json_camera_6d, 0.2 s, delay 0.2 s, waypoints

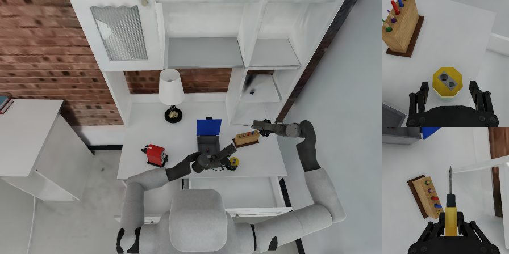R 368 2 1136, -34 -7 94, 12 -99 -3, 20. L 236 195 1200, 73 6 68, 42 75 -52, 67. Camera 1195, 1 -57 -82
{"right": {"position": [0.368, 0.002, 1.136], "rotation": [-0.934, -0.099, -0.344, 0.116, -0.993, -0.028], "gripper": 0.020}, "left": {"position": [0.236, 0.195, 1.200], "rotation": [0.542, -0.660, -0.519, 0.418, 0.748, -0.515], "gripper": 0.067}}

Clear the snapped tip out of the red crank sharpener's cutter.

{"right": {"position": [0.369, 0.002, 1.136], "rotation": [-0.930, -0.098, -0.354, 0.117, -0.993, -0.034], "gripper": 0.000}, "left": {"position": [0.184, 0.181, 1.181], "rotation": [0.608, -0.593, -0.528, 0.384, 0.801, -0.459], "gripper": 0.068}}
